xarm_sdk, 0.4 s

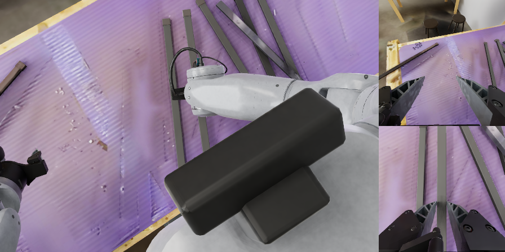R 311 -134 57, 24 -10 -97, -42 -91 -1, 20. L 347 290 235, 53 -17 -83, -29 -96 1, 70. Camera 59 53 1147, 17 -11 -98, -54 -84 0
right.set_servo_cartesian([310.9, -134.4, 56.9, -179.6, -15.1, -24.9])
right.set_gripper_position(203)
left.set_servo_cartesian([347.1, 290.1, 235.1, 179.0, -33.8, -16.0])
left.set_gripper_position(718)

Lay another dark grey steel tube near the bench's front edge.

right.set_servo_cartesian([278.2, -115.9, 56.6, -179.8, -15.2, -5.6])
right.set_gripper_position(0)
left.set_servo_cartesian([336.8, 280.3, 209.9, 179.5, -29.0, -27.9])
left.set_gripper_position(0)
